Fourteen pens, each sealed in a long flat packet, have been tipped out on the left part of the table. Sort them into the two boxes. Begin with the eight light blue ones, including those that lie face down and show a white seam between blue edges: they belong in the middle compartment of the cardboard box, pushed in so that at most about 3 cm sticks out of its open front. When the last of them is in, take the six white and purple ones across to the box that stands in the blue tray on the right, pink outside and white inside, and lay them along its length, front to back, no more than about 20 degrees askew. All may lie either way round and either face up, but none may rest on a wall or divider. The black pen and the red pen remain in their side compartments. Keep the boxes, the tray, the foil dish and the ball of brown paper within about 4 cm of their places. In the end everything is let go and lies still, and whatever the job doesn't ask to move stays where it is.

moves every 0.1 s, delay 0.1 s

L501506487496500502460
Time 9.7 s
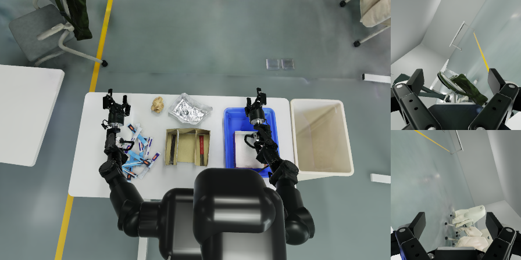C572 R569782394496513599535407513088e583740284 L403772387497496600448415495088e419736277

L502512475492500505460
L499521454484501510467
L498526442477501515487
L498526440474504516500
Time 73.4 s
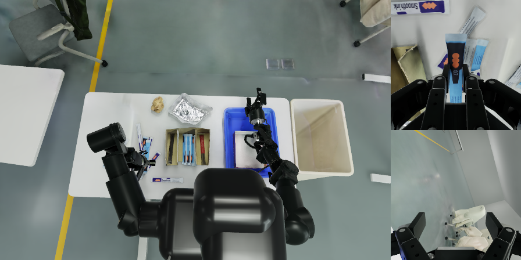C572 R569782394496513599535407513088e583740284 L445808305502599513600498500020e432685304

L568499524498499499490
L567499523498499499490
L568499522498499499490
L561513521
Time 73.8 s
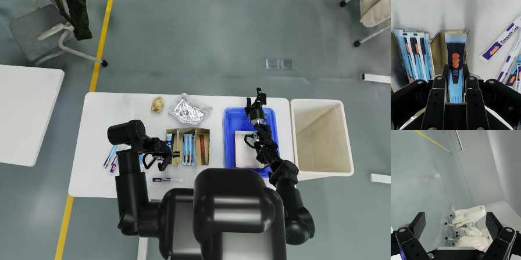C572 R569782394496513599535407513088e583740284 L472807315503600509600496504020e446689308

L555526519e531538504
L531539506e516547501
L510546497
L500538492
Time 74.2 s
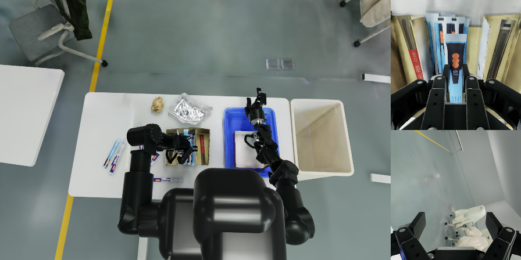C572 R569782394496513599535407513088e583740284 L486820321503599511600496503020e455700309

L502525494
L501512497499500499514e494515497
L500505498499500500511e491509498
L498502498499499500508
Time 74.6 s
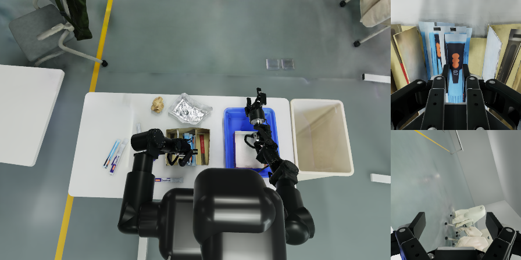C572 R569782394496513599535407513088e583740284 L486826320504600509600496502029e455708308

hold
hold
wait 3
L500484500
L500468500
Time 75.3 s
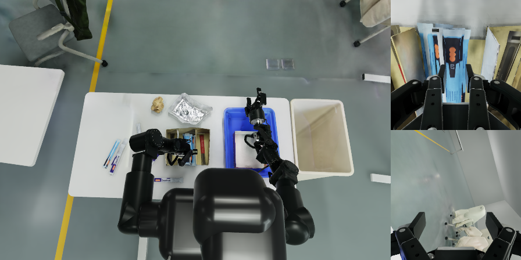C572 R569782394496513599535407513088e583740284 L486825318504600508600496503029e452706308

L483455499502490503477
L465451494502481506477
L450469488502473508487
L443488486504467510500
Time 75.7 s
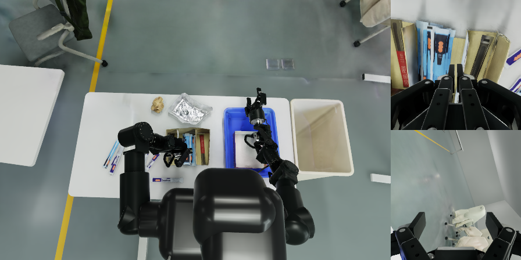C572 R569782394496513599535407513088e583740284 L475809316495599510596502527003e445695309

L443499480504465510500e487497498
L447501479505466510500e491500498
L451500484509468510500
L449503481509467510500
